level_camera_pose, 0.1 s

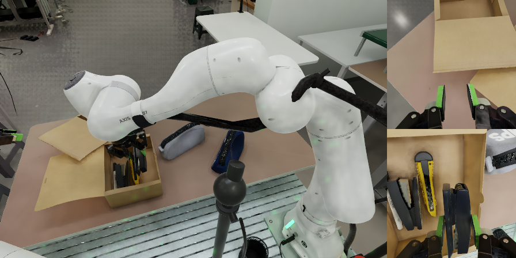R -200 621 513, 29 95 9, 91 -30 28, 37. L -599 533 525, 34 70 62, 88 0 -48, 31. Camera 741, 0 69 72, 100 0 0
R450655378529595509591470528037 L350633381534570562588500452031

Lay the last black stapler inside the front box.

R451666379528596509591470528000 L350633381534571562588500452030
